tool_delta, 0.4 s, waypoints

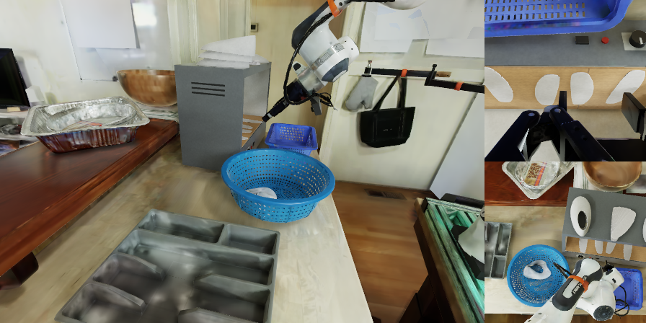R 100 234 848, -67 72 20, -29 -1 -96, 56. Camera 401, 2 44 90, 100 -4 0

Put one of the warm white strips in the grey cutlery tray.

R494496501501499498501
